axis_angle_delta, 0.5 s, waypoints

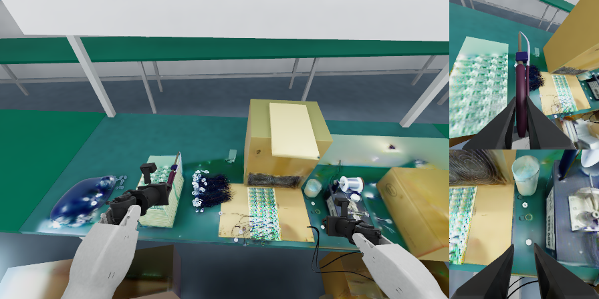R 507 -357 79, 60 7 -80, -1 -100 -9, 35. L 552 266 251, 73 -26 -63, -10 -96 28, 17. Base. Camera 157 59 871, 69 0 -73, 1 -100 0

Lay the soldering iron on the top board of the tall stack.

right position: -0.1 -0.8 -3.5; rotation: -0.96 0.21 -0.16 2.4; gripper: 3.2
left position: 1.5 8.4 -2.0; rotation: 0.97 0.17 0.20 17.1; gripper: 0.0
base: 0.0 0.0 0.0
